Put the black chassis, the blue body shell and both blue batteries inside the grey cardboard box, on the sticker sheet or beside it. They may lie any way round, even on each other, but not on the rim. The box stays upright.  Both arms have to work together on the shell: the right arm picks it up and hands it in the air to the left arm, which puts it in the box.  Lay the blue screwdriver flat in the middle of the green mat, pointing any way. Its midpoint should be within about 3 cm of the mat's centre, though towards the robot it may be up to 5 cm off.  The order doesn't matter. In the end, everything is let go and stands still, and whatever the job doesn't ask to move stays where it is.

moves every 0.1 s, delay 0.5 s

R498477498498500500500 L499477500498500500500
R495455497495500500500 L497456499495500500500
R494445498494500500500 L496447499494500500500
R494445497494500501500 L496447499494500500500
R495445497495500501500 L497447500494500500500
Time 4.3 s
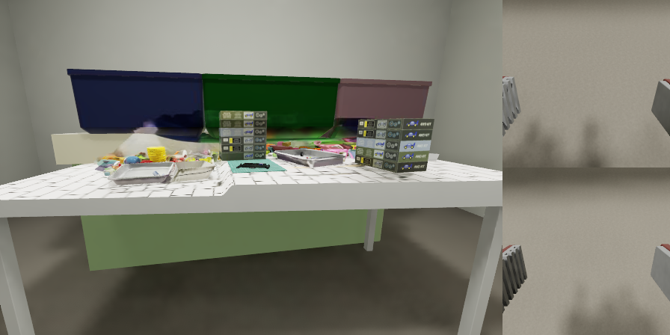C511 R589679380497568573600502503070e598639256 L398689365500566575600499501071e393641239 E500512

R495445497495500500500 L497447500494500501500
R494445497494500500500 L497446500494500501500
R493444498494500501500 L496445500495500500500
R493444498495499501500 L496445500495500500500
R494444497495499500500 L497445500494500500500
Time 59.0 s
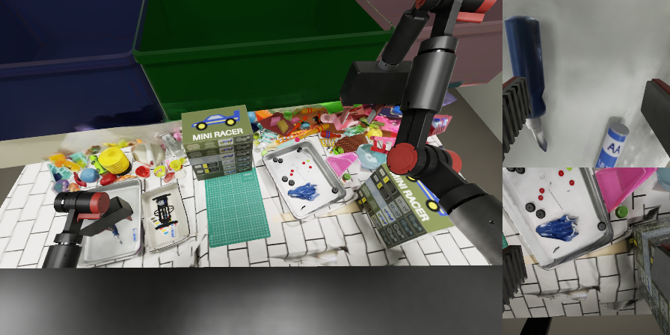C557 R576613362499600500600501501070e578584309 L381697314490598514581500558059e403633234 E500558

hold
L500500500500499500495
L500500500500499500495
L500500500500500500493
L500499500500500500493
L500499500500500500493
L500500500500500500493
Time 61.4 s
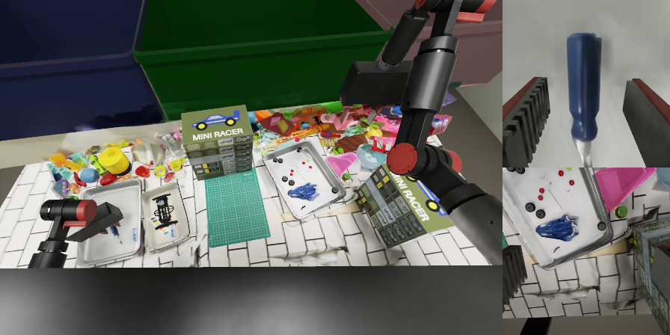C557 R576613362499600500600501501070e578584309 L374700311490598515580499559039e397632230 E500558

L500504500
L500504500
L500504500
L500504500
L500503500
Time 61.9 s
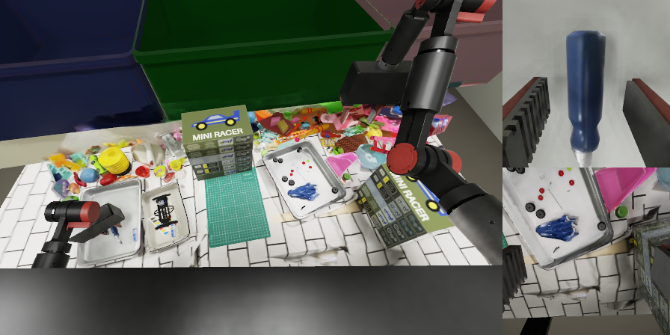C557 R576613362499600500600501501070e578584309 L374702311489598515580500560039e397632230 E500558

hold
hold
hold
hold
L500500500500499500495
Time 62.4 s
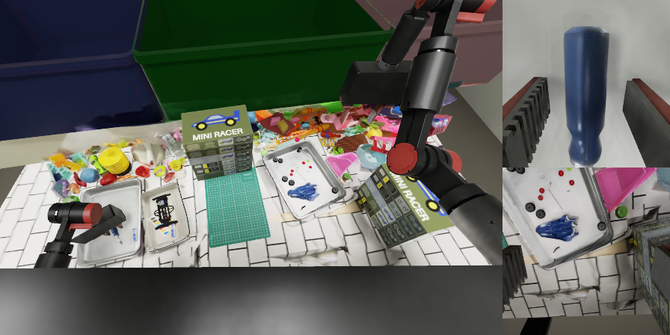C557 R576613362499600500600501501070e578584309 L374704311489598515580500560039e398632230 E500558

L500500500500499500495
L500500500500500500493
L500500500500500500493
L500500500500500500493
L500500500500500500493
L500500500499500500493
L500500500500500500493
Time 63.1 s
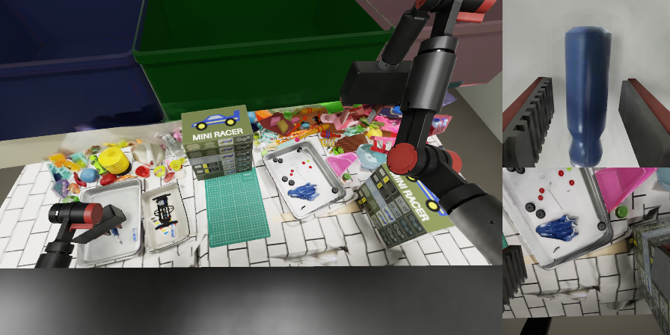C557 R576613362499600500600501501070e578584309 L374704311488598515579500561033e398632230 E500558

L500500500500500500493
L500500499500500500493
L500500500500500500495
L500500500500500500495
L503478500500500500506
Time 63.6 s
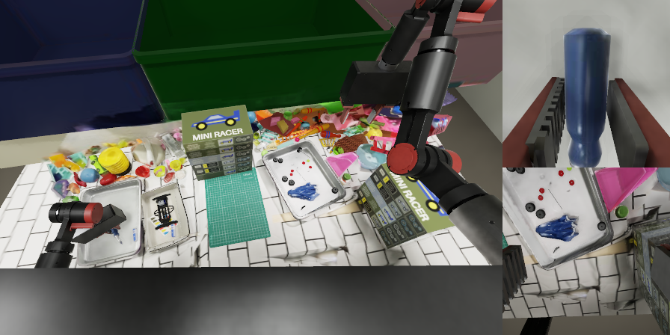C557 R576613362499600500600501501070e578584309 L374704311488598515579500561020e398632230 E500558

L505457501
L520459505500508500500
L534467508500515500500
L540471509500517499500
L541472510500517500500
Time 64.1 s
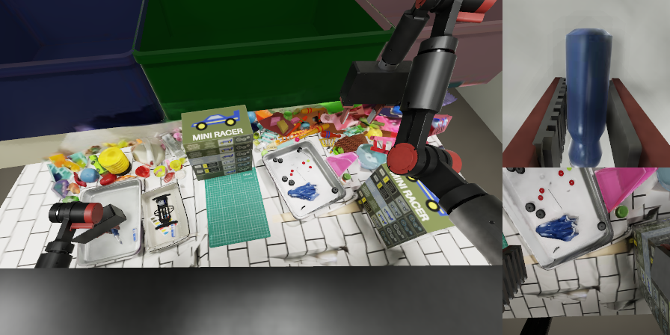C557 R576613362499600500600501501070e578584309 L375703310488598514579501561018e398632231 E500558

L542473510500517500500
L543472511500517500500
L543472511500517500500
L542472511500517500500
L542472511500517500500
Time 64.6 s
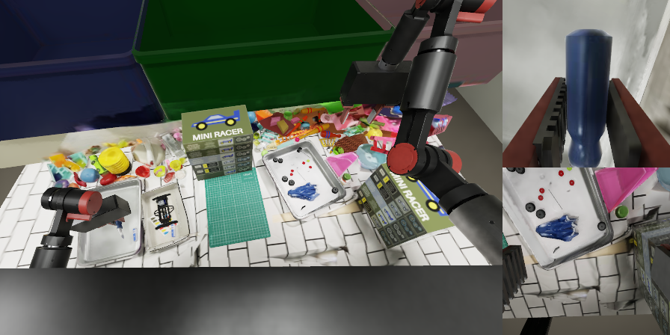C557 R576613362499600500600501501070e578584309 L389685314492598516590500544018e399633235 E500558

L543472511501517500500
L525483507501509500500
L506495502
hold
hold
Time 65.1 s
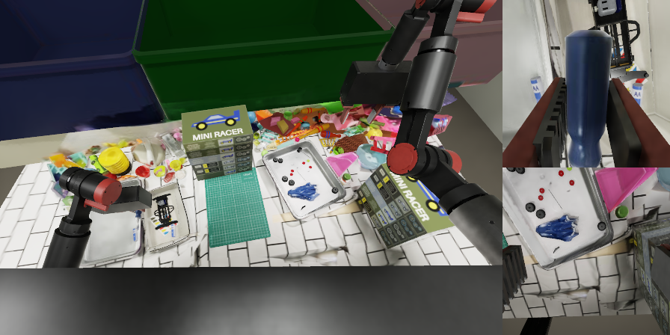C557 R576613362499600500600501501070e578584309 L412671319498599517599500513018e403633246 E500558

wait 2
L503501502e501499502
L512506506499501499500e506499505
L523512511e512498508
L535516515499502499500e517497511
L545520518498503498500e522496513
L552523519498503498500e526494515
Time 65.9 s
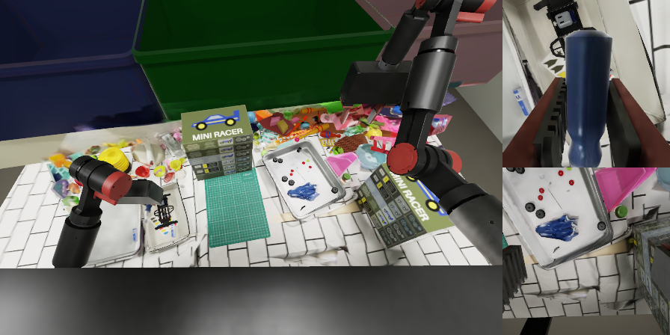C557 R576613362499600500600501501070e578584309 L421665322499598518600500501018e407632253 E500558

L558524518499504499500e528493516
L562522516500505500500e529491516
L563520514501505500500e530489517
L561518512501505500500e529487516
L557516509501506500500e528486515
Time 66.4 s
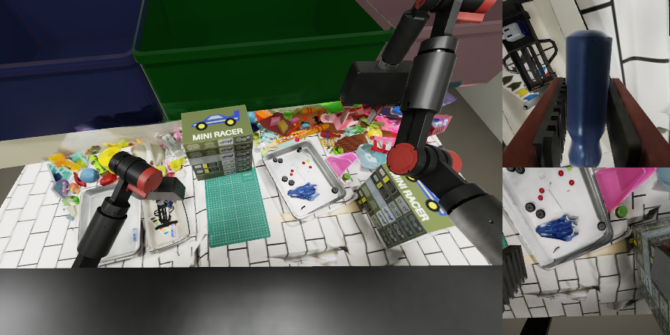C557 R576613362499600500600501501070e578584309 L438674328502599515600498498018e414630258 E500558

L552513506502506500500e526486513
L545510504502506501500e523487510
L536507503502505501500e519488509
L526505502502503500500e513491506
L514503501e507495503
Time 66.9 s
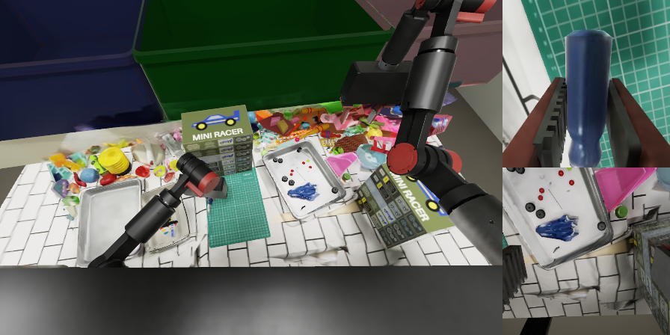C557 R576613362499600501600501501070e578584309 L469686336504599514599498490018e429625266 E500558

L505500500e503498501
hold
hold
hold
hold
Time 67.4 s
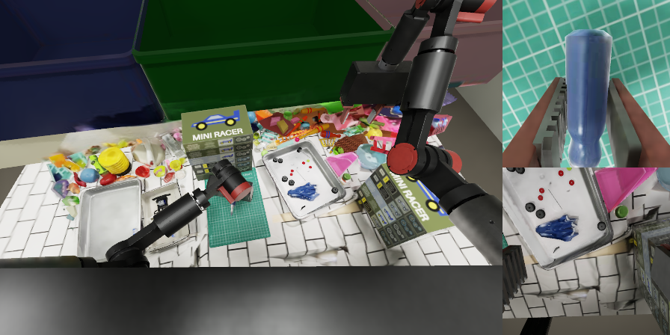C557 R576613362499600501600501501070e578584309 L488690338504598517598499482018e439620271 E500558

L500502501
L500504500
L500504500
L500504500
L500504500
L500504500
L500504501
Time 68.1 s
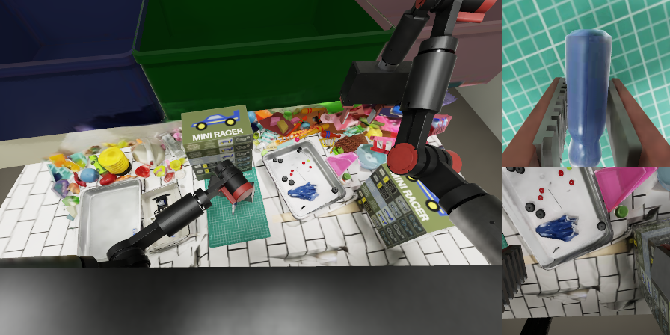C557 R576613362499600501600501501070e578584309 L489691338504598517598499481018e439619271 E500558

L500504501
L500504500
L500504500
L500504500
L500502500
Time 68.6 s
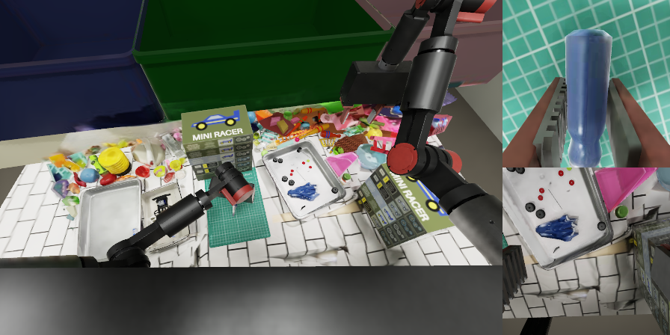C557 R576613362499600501600501501070e578584309 L489693338504598517598499481018e439619271 E500558

hold
hold
hold
L500500500500501501540
L500500500500501501540
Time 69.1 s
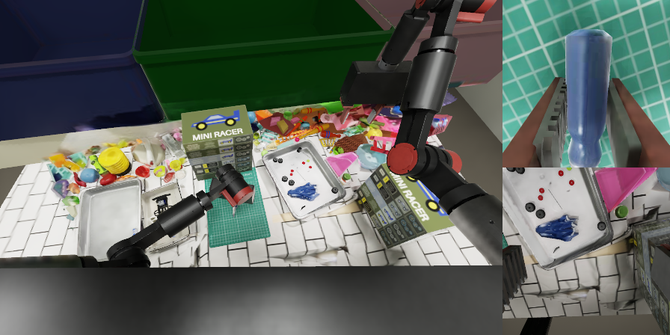C557 R576613362499600501600501501070e578584309 L489695338504598517598499481018e439619271 E500558

L500500500500500500536
L500500500500500500524
L500500500500500500512
hold
hold
hold
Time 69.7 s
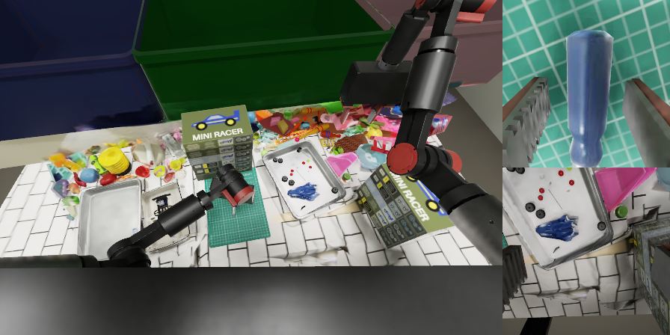C557 R576613362499600501600501501070e578584309 L489695338503598517598500481045e439619272 E500558

hold
L493482497500503500500
L486464495499506501500
L472466490498511501500
L462472487498515502500
L458476486498515502500
L459475486498515502500
L459475486498516502500
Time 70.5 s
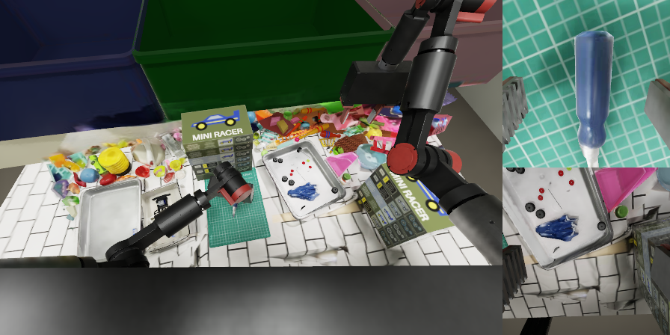C557 R576613362499600500600501501070e578584309 L487690338504598517598500478062e437620271 E500558

L458475486498516502500
L458474486498516502500
L459474486498516503500
L476485492499508502500
L493496498
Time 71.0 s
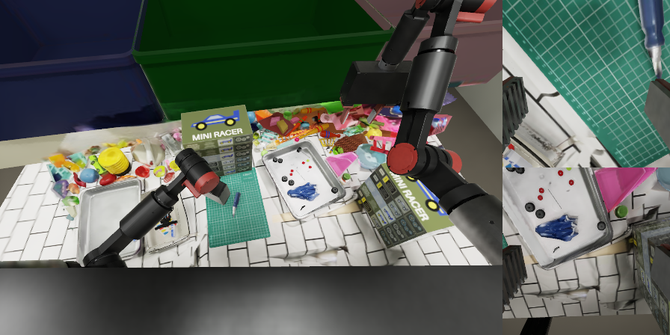C557 R576613362499600500600501501070e578584309 L468675331505599513588502452062e423625270 E500558

hold
hold
L496504499499501500500e496501498
L484514495498504500500e485503492
L468526489497508500500e471506483
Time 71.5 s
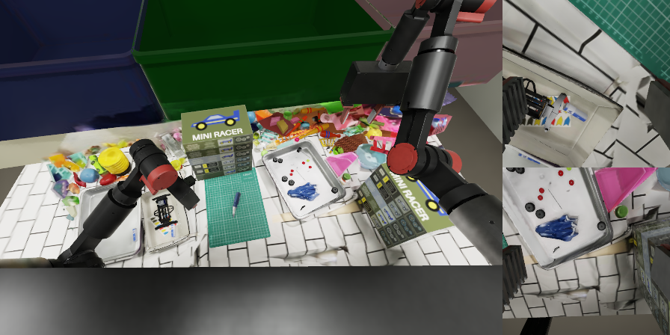C557 R576613362499600500600501501070e578584309 L451664325504599509574503433062e410626270 E500558

L454535483496510500500e459507474
L442539479495512501500e451504469
L434537476496514502500e446499465
L431531475498514502500e445494463
L432524475499515502500e447488464
L436516479499515502500e452484469
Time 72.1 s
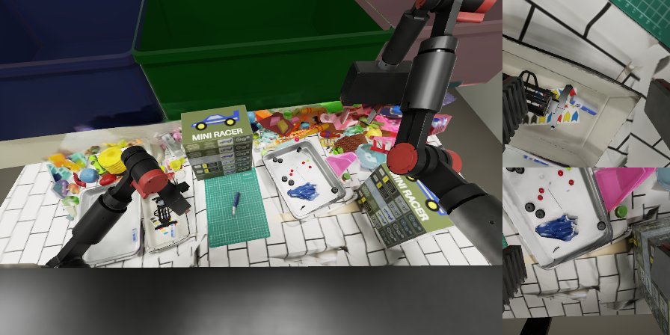C557 R576613362499600500600501501070e578584309 L442672322505600506568501427062e402627265 E500558

L446510483500513502500e460483475
L460505488501510502500e470485481
L476502492500506502500e482490489
L491500497e493496496
hold
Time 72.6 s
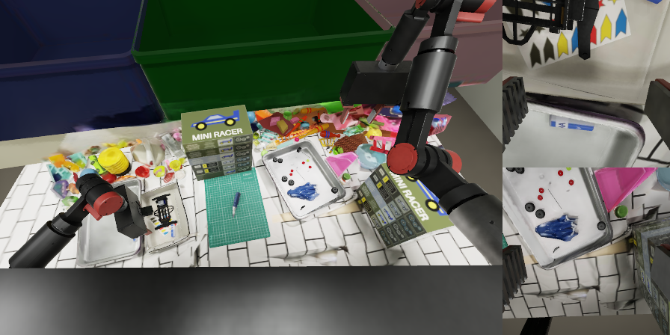C557 R576613362499600500600501501070e578584309 L409688309503600500546499411062e376625248 E500558

hold
hold
hold
L500506500500500500507
L500511500500500500507
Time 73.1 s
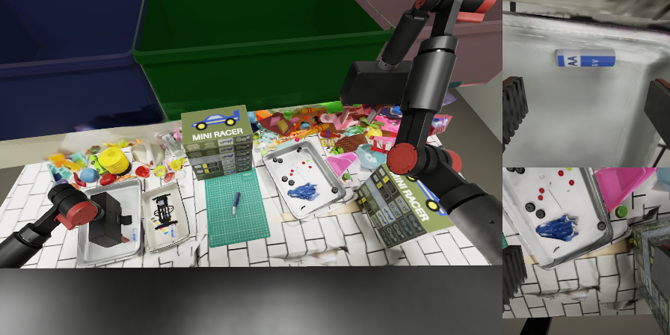C557 R576613362499600500600501501070e578584309 L395690305500600500534500406062e365620241 E500558

L500513500
L500512500
L500510500
L500509500
L500507500
L500506500
L500506500
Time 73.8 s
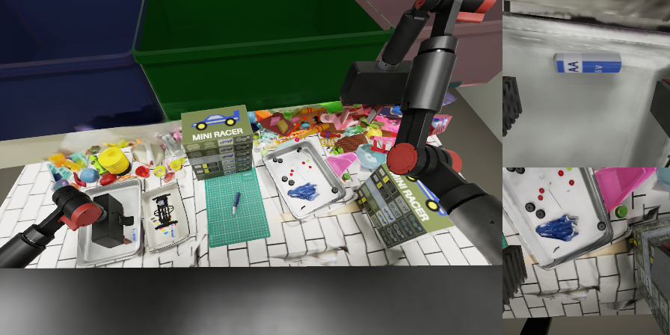C557 R576613362499600500600501501070e578584309 L395694305500600501535500406069e365621241 E500558

L500506500
L500506500
L500505500
L500505500
L500504500
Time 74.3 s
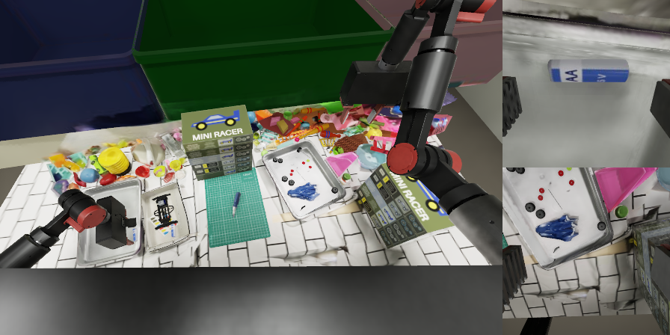C557 R576613362499600500600501501070e578584309 L395698305500600501535500406069e366621240 E500558

L500504499
L500504499
L500504500
L500504500
L500504500
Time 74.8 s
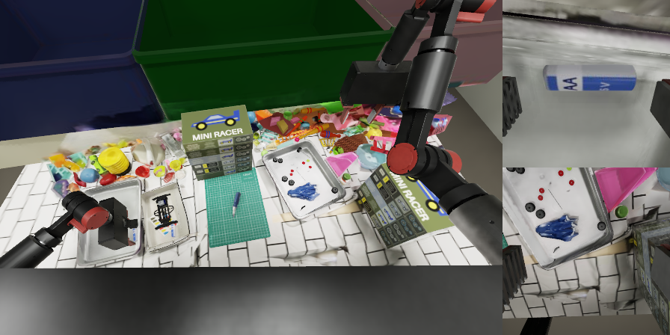C557 R576613362499600500600501501070e578584309 L395701305500600501535500406069e367622240 E500558

L500504500501500500500
L500504500
L500505500
L500503500
hold
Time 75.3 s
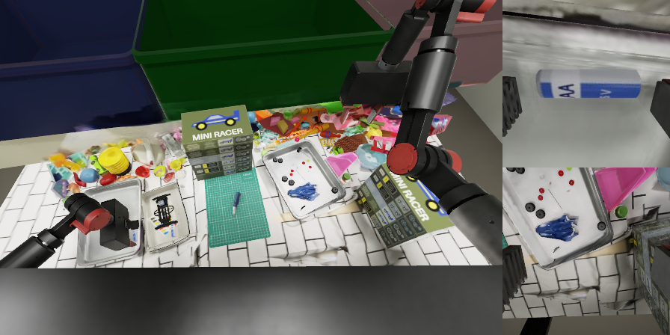C557 R576613362499600500600501501070e578584309 L395703305500600501535500406069e368622240 E500558

hold
hold
hold
L500500500500500500495
L500500501500500500495
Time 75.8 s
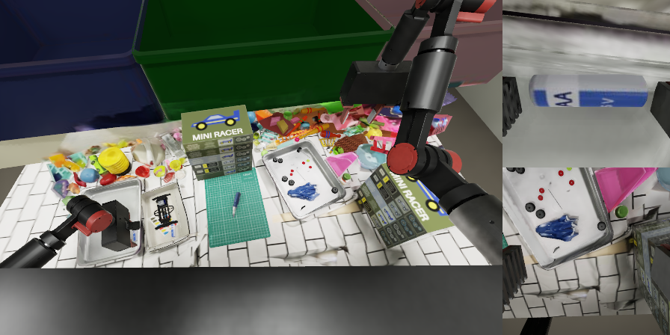C557 R576613362499600500600501501070e578584309 L395705305500600501535501406069e368622239 E500558

L500500501500500500493
L500500500500500500493
L500500500500500500493
L500500501500500500493
L500500500500500500493
L499500500500500500493
L499499500500500500493
L500499499500500500493
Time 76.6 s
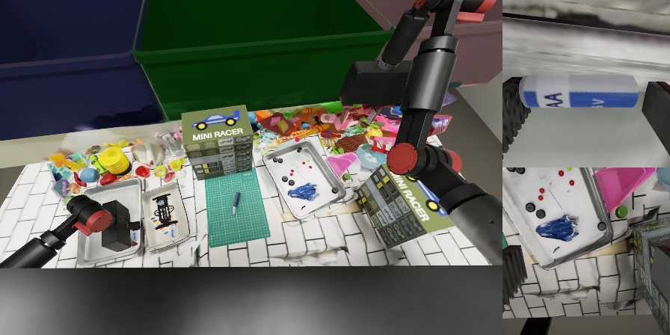C557 R576613362499600500600501501070e578584309 L395705305501600501535501406059e368622239 E500558

L500500499500500500493
L500500500500500500495
L500500500500500500495
L501480500500500500506
L503461500
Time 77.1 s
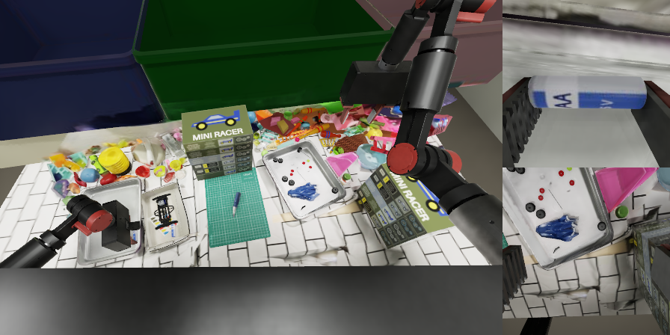C557 R576613362499600500600501501070e578584309 L395705305501600501535501406048e368622239 E500558

L516462502
L529468503
L536472504
L538475504500499500500
L523486503
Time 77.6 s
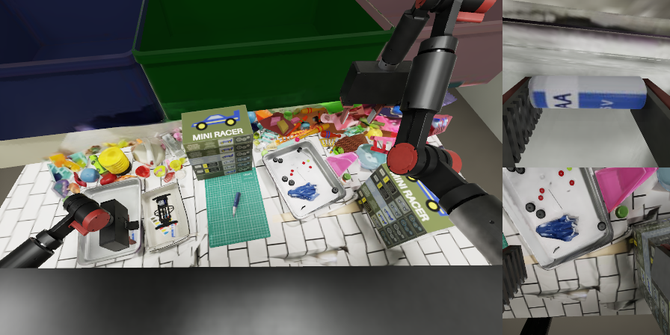C557 R576613362499600500600501501070e578584309 L396699304501600501534500406047e368622240 E500558

L507495502
hold
hold
hold
L509514501e506503499
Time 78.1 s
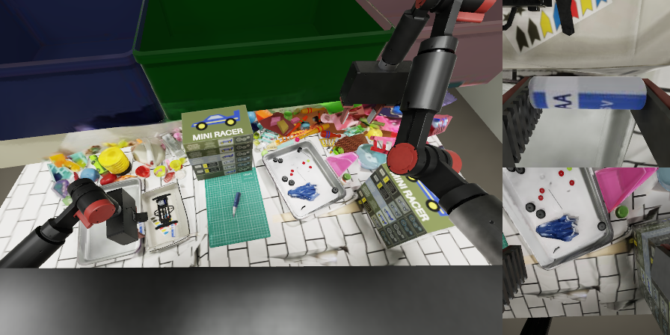C557 R576613362499600500600501501070e578584309 L411684306501600500535500406047e374625247 E500558

L528540502e520509500
L533544501e524510500
L518521500e513505500
L504503501
hold
hold
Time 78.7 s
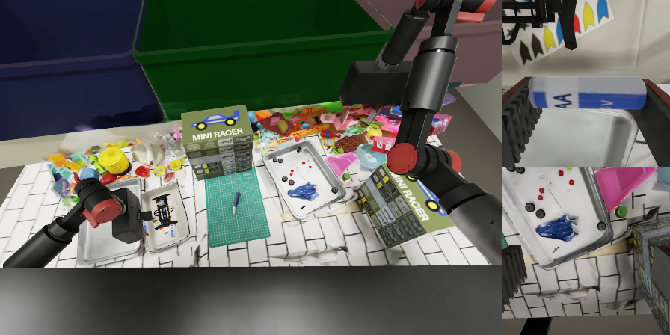C557 R576613362499600500600501501070e578584309 L414688307500600501535501407047e376626248 E500558

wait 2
L500502500
L500504499
L500504499
L500504500
L500504500
L500504500
L500505500
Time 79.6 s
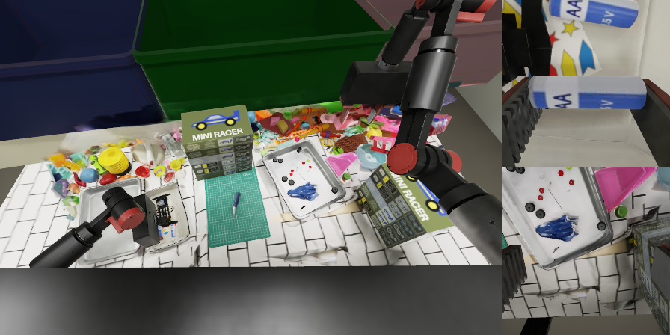C557 R576613362499600500600501501070e578584309 L421697307501600500535500406047e382628248 E500558

L500504500
L500504499
L500504500
L500504500
L501502500
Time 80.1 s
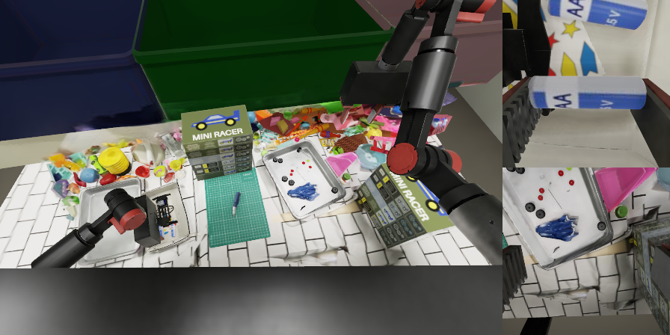C557 R576613362499600500600501501070e578584309 L421699307501600501536500407047e382628248 E500558

hold
hold
hold
L500500500500501500516
L500500500500501500516
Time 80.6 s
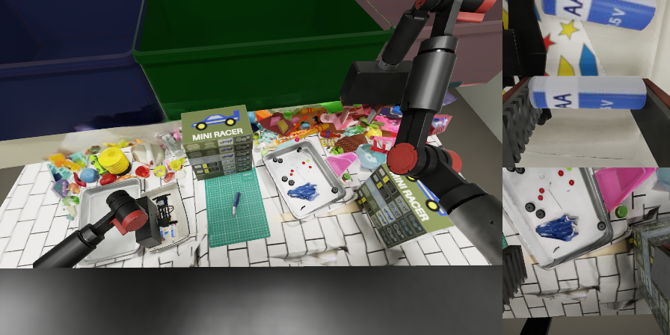C557 R576613362499600500600501501070e578584309 L421701307501600500536500407047e382628247 E500558

L499500500500500500509
hold
hold
hold
L503480500
L505459500
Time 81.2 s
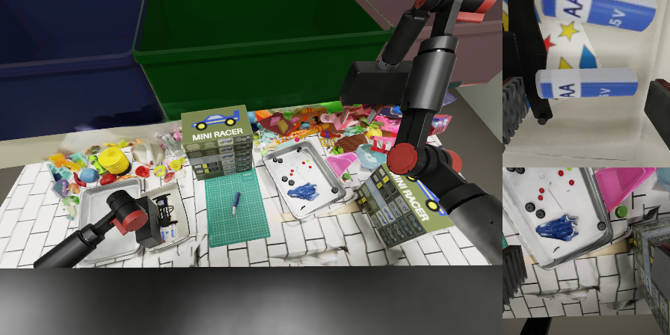C557 R576613362499600500600501501070e578584309 L421702307501600501535500406063e382628247 E500558

L520459502503500494500
L534467502504500489500
L540471501504500488500
L542472501505500488500
L543473501505500488500
L543473501504500488500
L542473502504500488500
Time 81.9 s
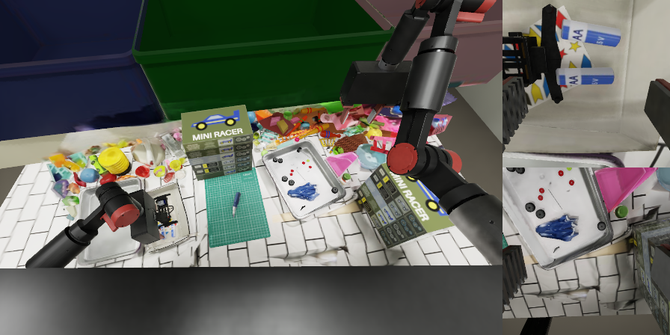C557 R576613362499600500600501501070e578584309 L427688308506600503535501406063e383628249 E500558

L542473502504500487500
L542473502505500487500
L542472501505500488500
L524484500502500493500
L507496500
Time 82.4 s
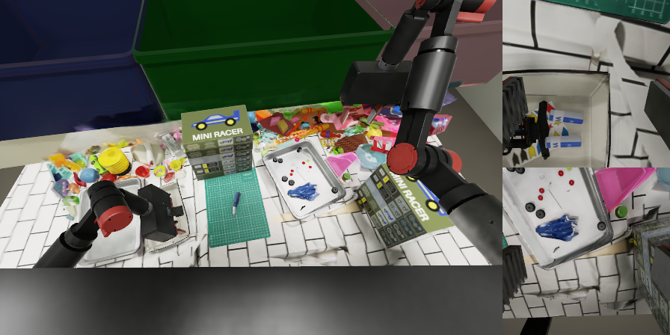C557 R576613362499600500600501501070e578584309 L449673308528595511535501406063e390631248 E500558

hold
hold
hold
R499501500500501501500e500501500
R498507501500504501500e500504498
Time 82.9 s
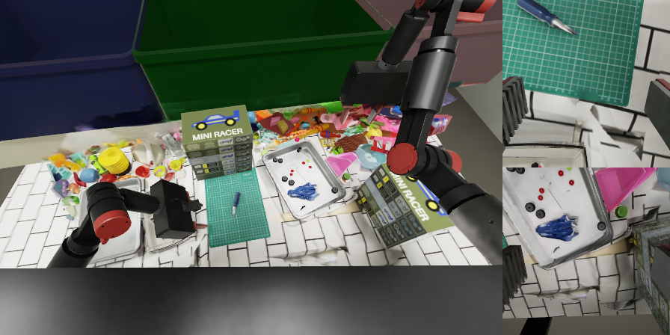C557 R576613362499600500600501501070e578584309 L466661309545588518535501406063e398632247 E500558

R496515501499507502500e499508496
R494523501499510503500e498511494
R492530501499514503500e498515492
R490536500498516503500e497518490
R488540499497518504500e497519488
R486544497497521505500e497521486
R485547495496523506500e497522484
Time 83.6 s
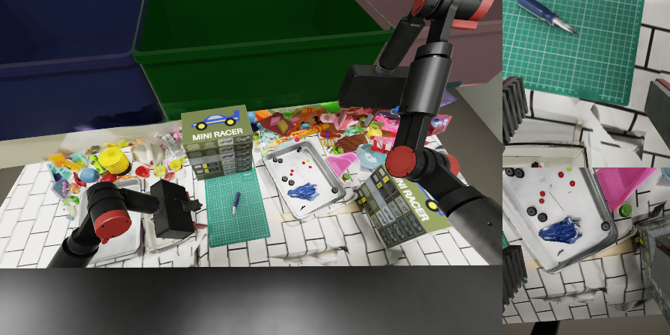C557 R575617363497600500600503493070e578586308 L466661309545588518535501406063e398632247 E500558

R484549492495524506500e496522483
R483549490495525506500e496522481
R483549488494525506500e497522480
R483548487493525506500e497520481
R484545485493525505500e497518480
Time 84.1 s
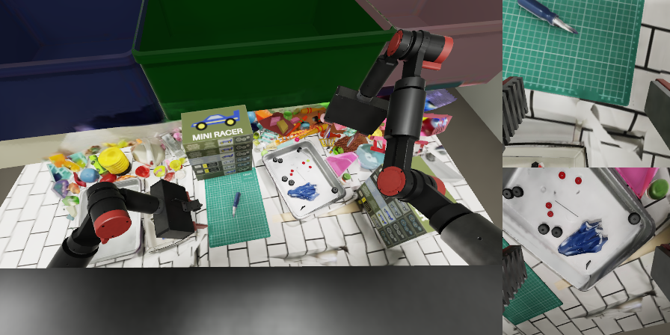C557 R569638363489599499591509459070e577596302 L466661309545588518535501406063e398632247 E500558

R484542484493525505500e496517480
R485539484493523505500e497515481
R487534484493520504500e498513483
R489528486494518503500e498511486
R492523488495515502500e498508488
